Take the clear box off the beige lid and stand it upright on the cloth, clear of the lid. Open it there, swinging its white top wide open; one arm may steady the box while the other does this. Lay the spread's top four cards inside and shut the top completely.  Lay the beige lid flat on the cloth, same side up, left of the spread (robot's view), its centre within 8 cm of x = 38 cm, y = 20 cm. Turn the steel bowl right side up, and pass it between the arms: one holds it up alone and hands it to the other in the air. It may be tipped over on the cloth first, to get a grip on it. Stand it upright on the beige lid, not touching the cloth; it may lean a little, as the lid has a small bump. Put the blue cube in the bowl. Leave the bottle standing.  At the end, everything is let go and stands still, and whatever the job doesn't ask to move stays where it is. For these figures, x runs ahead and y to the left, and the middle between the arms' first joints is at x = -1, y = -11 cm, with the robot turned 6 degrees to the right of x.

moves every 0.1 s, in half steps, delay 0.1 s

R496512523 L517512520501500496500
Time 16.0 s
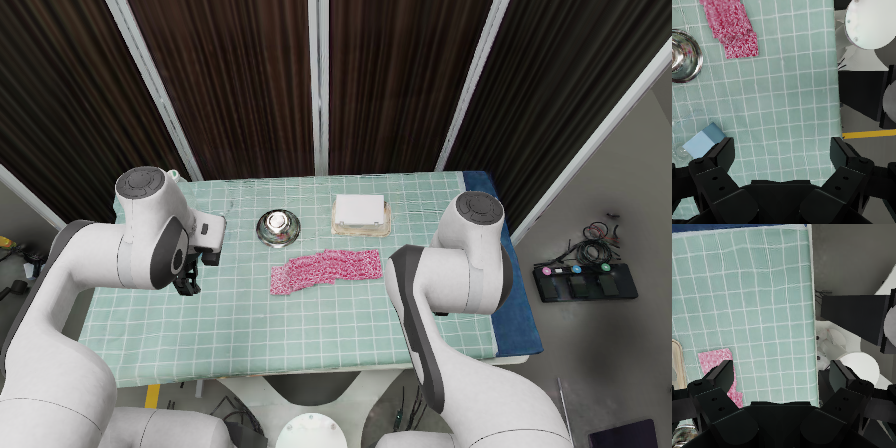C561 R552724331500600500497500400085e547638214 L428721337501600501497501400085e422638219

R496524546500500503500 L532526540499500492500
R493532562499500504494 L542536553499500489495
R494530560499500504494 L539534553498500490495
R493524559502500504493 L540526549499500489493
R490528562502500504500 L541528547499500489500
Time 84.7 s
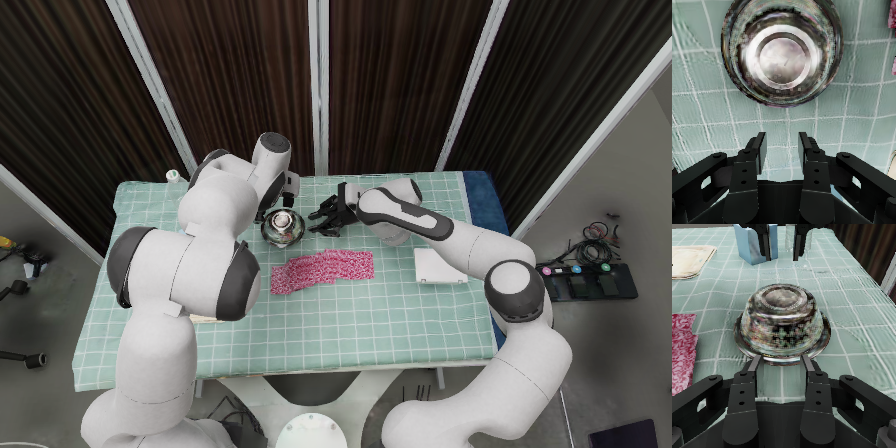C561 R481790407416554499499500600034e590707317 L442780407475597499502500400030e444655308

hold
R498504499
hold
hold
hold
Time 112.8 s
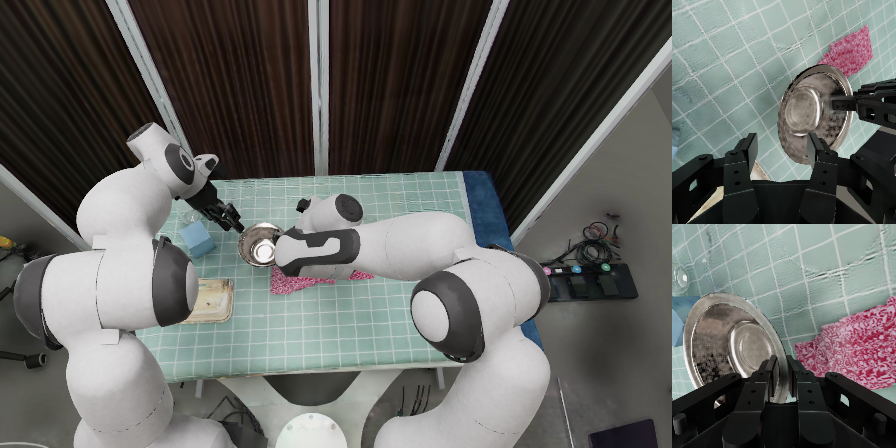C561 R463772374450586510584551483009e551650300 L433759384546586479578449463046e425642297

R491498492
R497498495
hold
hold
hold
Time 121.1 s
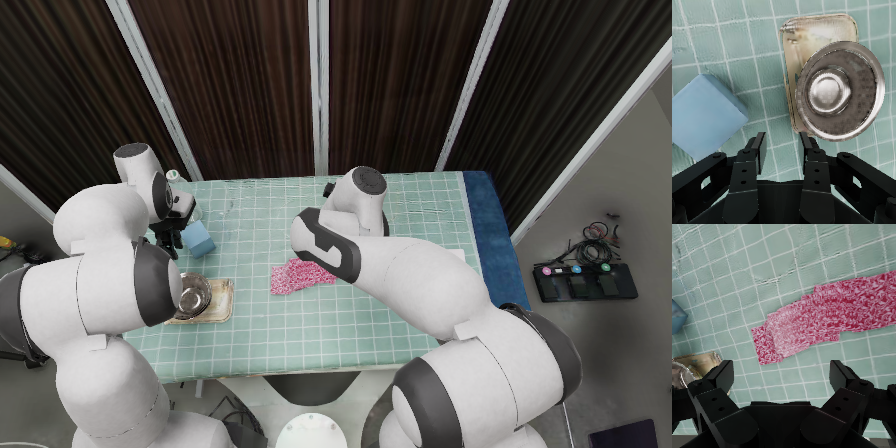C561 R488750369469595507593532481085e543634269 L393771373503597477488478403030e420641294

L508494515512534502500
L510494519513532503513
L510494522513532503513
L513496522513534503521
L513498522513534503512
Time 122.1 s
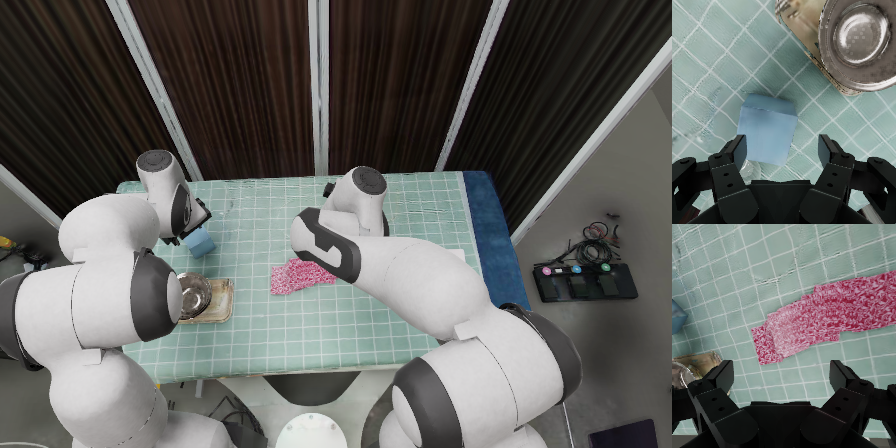C561 R488750369469595507593532481085e543634269 L399770385492600502433496426067e422639290

L502500507504510501505
L503502505504510501510
L508500509507516501510
L508500512507518501508
L505502509507518501500
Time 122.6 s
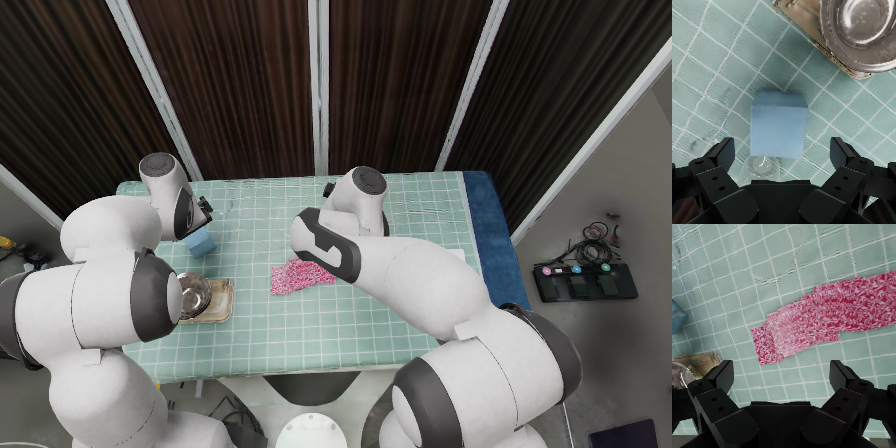C561 R488750369469595507593532481085e543634269 L401770388492599509422500437085e422639290

L503500505504510501500
hold
hold
hold
hold
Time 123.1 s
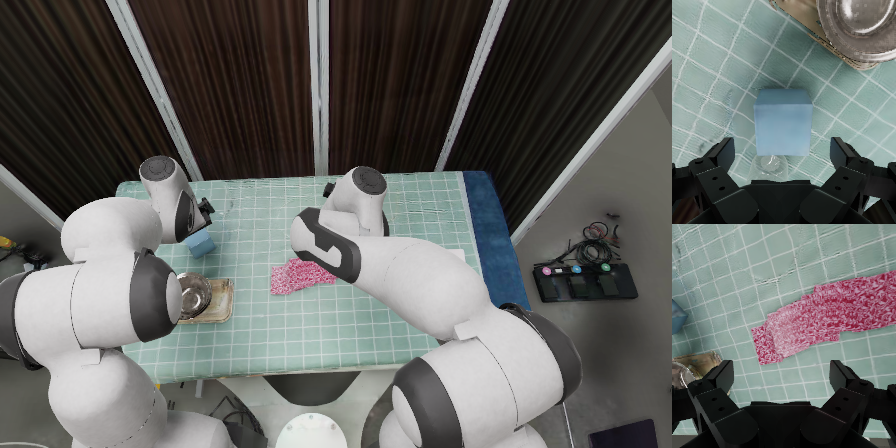C561 R488750369469595507593532481085e543634269 L401770389492599511420500440085e422640292

L499520504
L496542505
L495558509
L495554509
L497544510
L496542507
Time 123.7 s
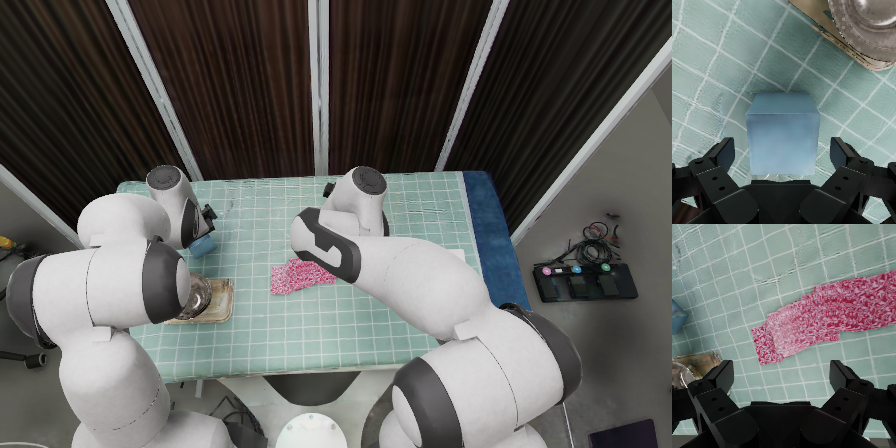C561 R488750369469595507593532481085e543634269 L400781390492599511420500440085e422643298

L498538506500500500495
L498530506500500500495
L499512504501500498482
L497504503500500497486
L497500500498502499479
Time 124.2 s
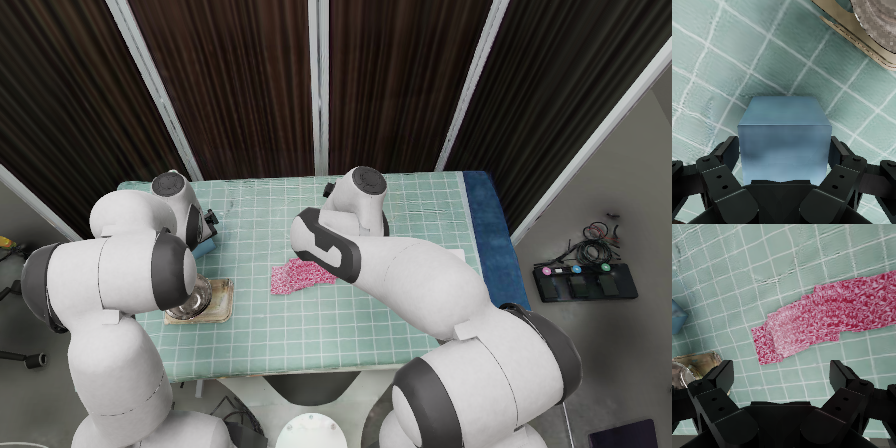C561 R488750369469595507593532481085e543634269 L400788391492599511420500440073e422647303

L500500500500502500488
L507474488500500500490
L511448475500500500491
L511422459500500500491
L510418454500500500491
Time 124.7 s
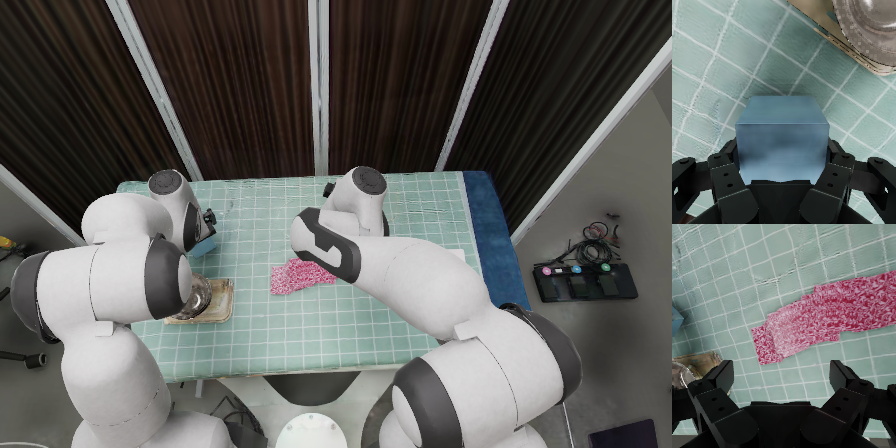C561 R488750369469595507593532481085e543634269 L401781388493599512420501441065e422643297

L508440444
L505454441
L499476439
L495484441
L493496437
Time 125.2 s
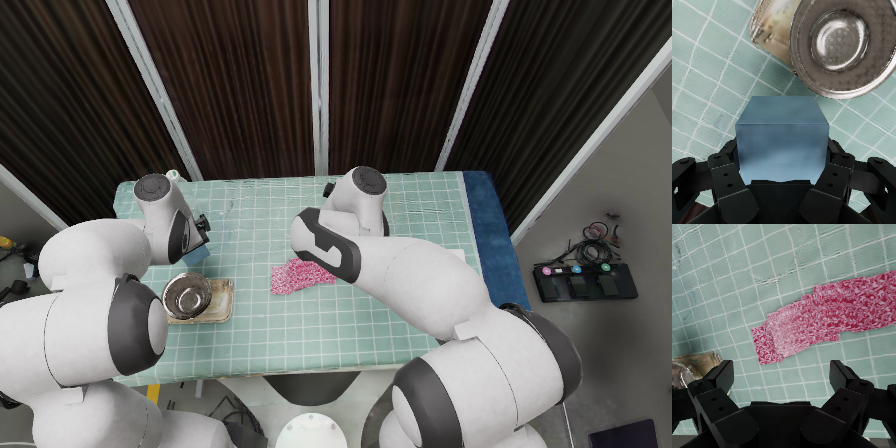C561 R488750369469595507593532481085e543634269 L402768374493599511420501441065e421634277

L490502434
L488504436
L491502448
L494500461
L497500479
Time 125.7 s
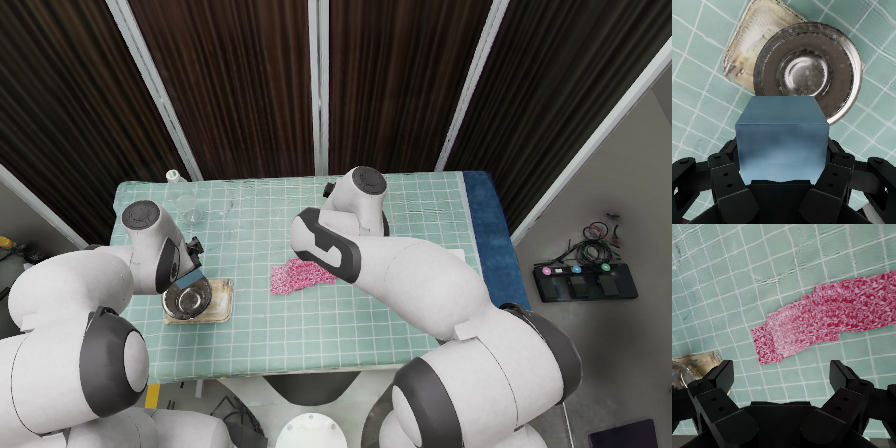C561 R488750369469595507593532481085e543634269 L401768359493599511420501441065e419631266

L495502481
L495500481
L495500478
L497500482
L496502486
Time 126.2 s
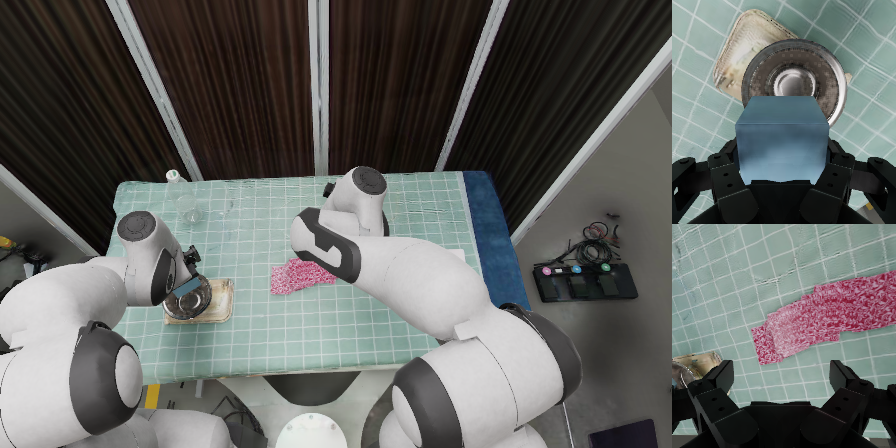C561 R488750369469595507593532481085e543634269 L400768353493599511420501441065e418631261

L496502486
L494500485
L497498485
L498498490
hold
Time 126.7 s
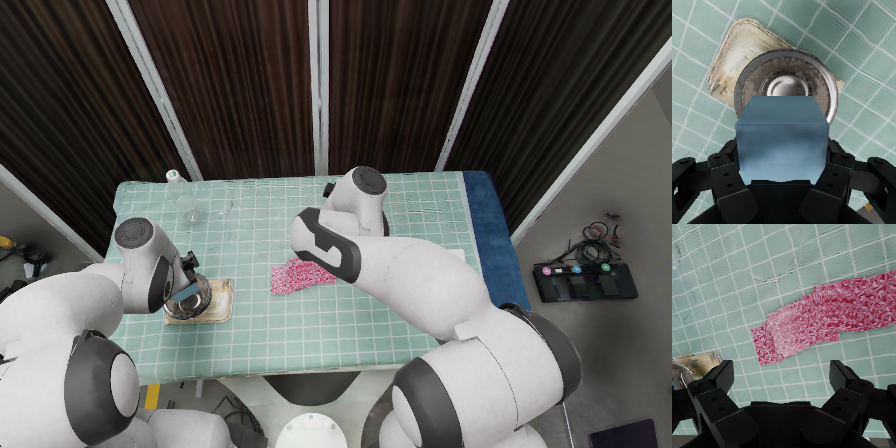C561 R488750369469595507593532481085e543634269 L399769350493599511420501441065e418631259

hold
hold
L502516494
L507530485
L510540485
L509534489
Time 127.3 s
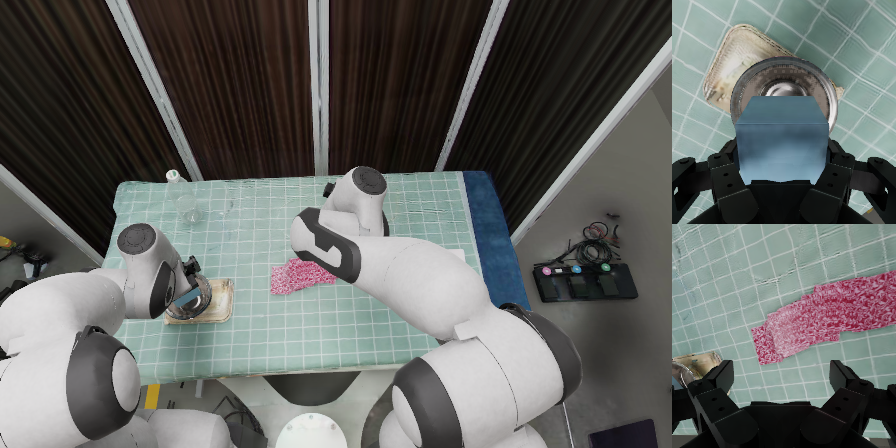C561 R488750369469595507593532481085e543634269 L400772348493599511420501441065e418631260

L503530497
L501530498
L499524502
L500516503
L500506503500500500514
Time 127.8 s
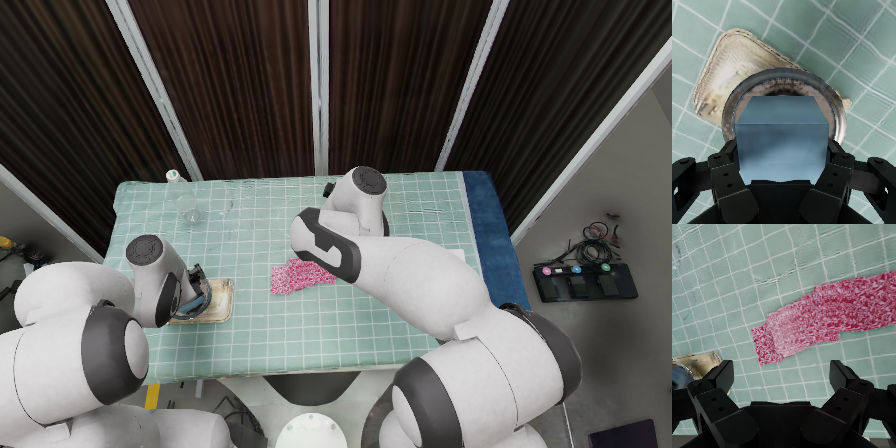C561 R488750369469595507593532481085e543634269 L401780347493599511420501441065e418632268

L500502500500500500507
L500500500500500500520
L500500500500500500512
L500466500500500500511
L500434500
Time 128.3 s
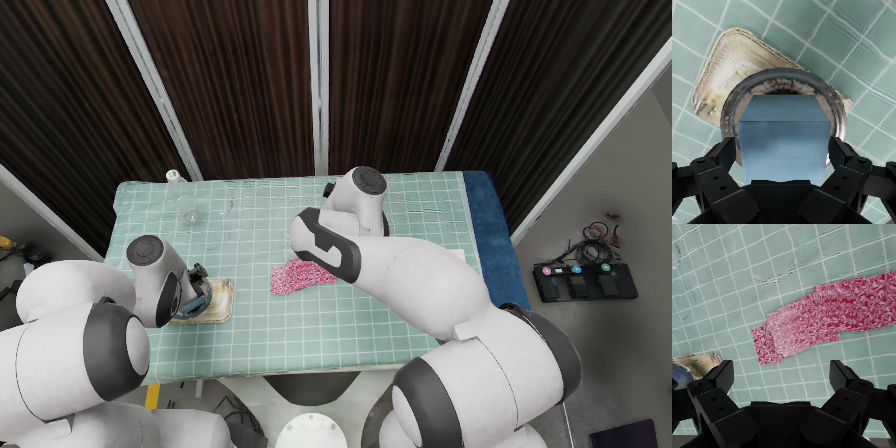C561 R488750369469595507593532481085e543634269 L401779347492599512420501441084e418632267

L498410499
L498418496
L501426498
L501424498
L503452497
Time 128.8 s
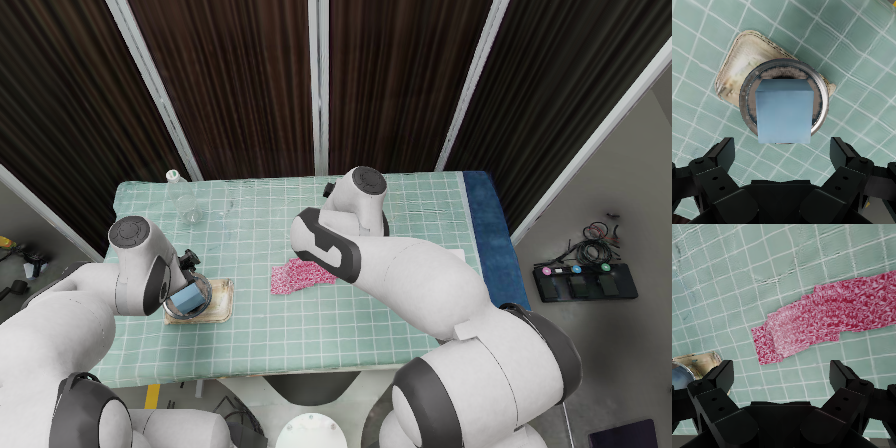C561 R488750369469595507593532481085e543634269 L401759347492599512420501441085e419631246

L501488496
L503512500
L502506501
hold
hold
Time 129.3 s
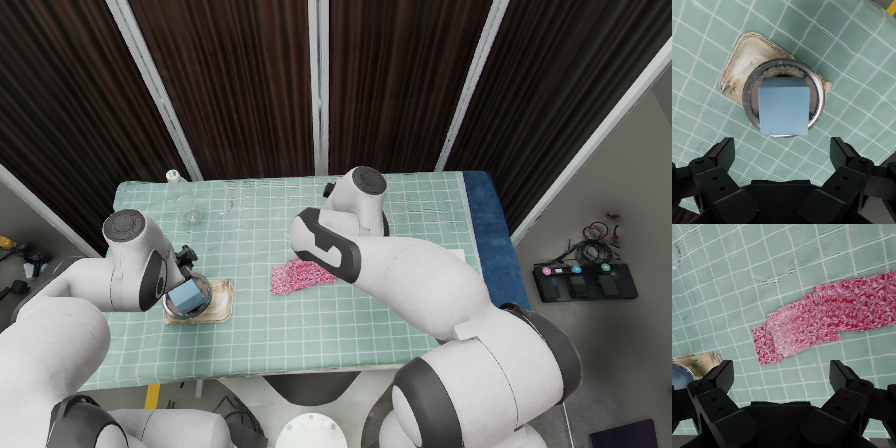C561 R488750369469595507593532481085e543634269 L401755347492599512420501441085e419632241

hold
hold
hold
hold
hold
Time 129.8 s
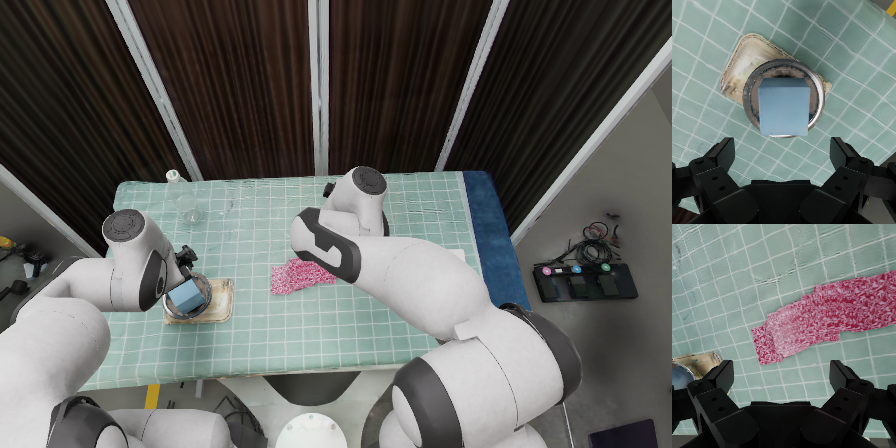C561 R488750369469595507593532481085e543634269 L401755347493599511420501441085e419632241

hold
hold
hold
hold
hold
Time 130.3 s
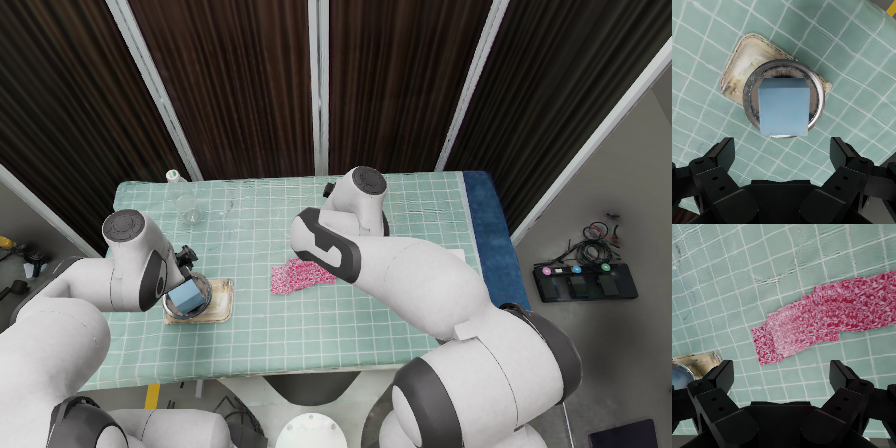C561 R488750369469595507593532481085e543634269 L401755347493599511420501441085e419632241

hold
hold
hold
hold
hold
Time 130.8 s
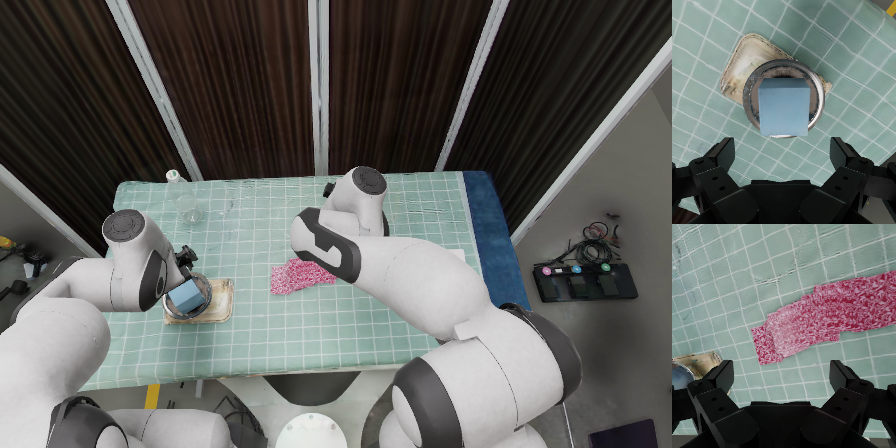C561 R488750369469595507593532481085e543634269 L401755347493599511420501441085e419632241

done
